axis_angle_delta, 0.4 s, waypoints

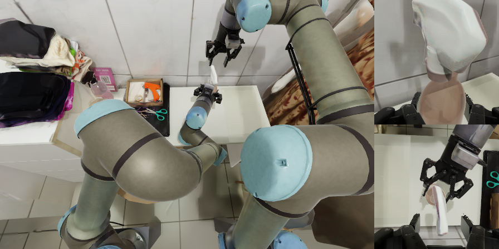R 694 -133 323, 0 7 -100, 0 100 7, 62. L 683 -131 157, 82 -38 -44, -42 -91 0, 60. Camera 145 51 806, 46 -6 -89, -6 -100 3

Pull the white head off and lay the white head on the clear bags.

right position: -0.1 0.2 -2.1; rotation: -0.20 -0.44 -0.87 0.3; gripper: 6.2
left position: 0.0 0.0 -1.9; rotation: -0.11 0.93 0.35 0.2; gripper: 2.1
